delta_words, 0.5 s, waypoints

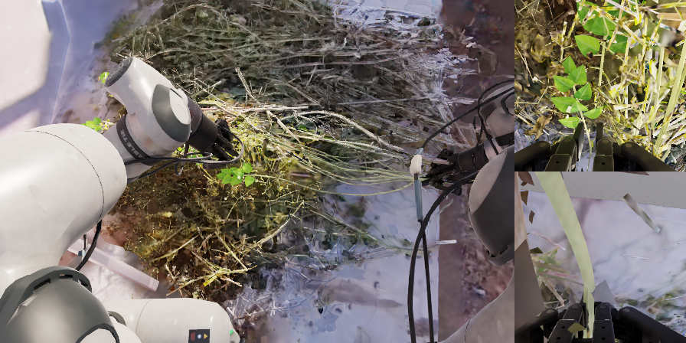R 380 824 361, -57 82 6, -10 0 -100, 10. L -138 684 390, 39 92 1, 22 -11 97, 18. Camera 915, -10 89 45, 99 11 0

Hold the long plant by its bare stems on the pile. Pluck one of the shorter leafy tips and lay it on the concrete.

R close 10 L left 61 down 1 away 36 tipaway 0
